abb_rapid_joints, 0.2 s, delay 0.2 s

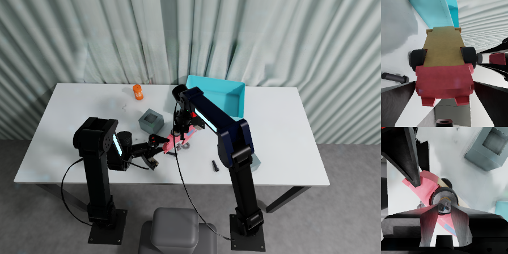R joints 32 125 106 -61 -13 121, 372 25 182, 2 28 -96, 100 3 3, 18. L joints -4 122 27 65 59 124, 328 81 120, 39 -89 -25, -3 -28 96, 91. Camera -142 -32 1003, 54 0 -84, 4 -100 2
T_ROB_R: MoveAbsJ [31.9,124.5,105.6,-60.9,-13.0,121.2], vmax, fine, tool0;
T_ROB_R: g_MoveTo 18.1;
T_ROB_L: MoveAbsJ [-3.9,121.8,27.4,65.4,59.2,123.8], vmax, fine, tool0;
T_ROB_L: g_MoveTo 91.3;

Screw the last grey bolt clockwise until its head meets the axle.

T_ROB_R: MoveAbsJ [32.4,124.7,105.5,-61.1,-12.5,175.8], vmax, fine, tool0;
T_ROB_R: g_MoveTo 0.0;
T_ROB_L: MoveAbsJ [-3.9,121.8,27.4,65.4,59.1,123.8], vmax, fine, tool0;
T_ROB_L: g_MoveTo 52.6;
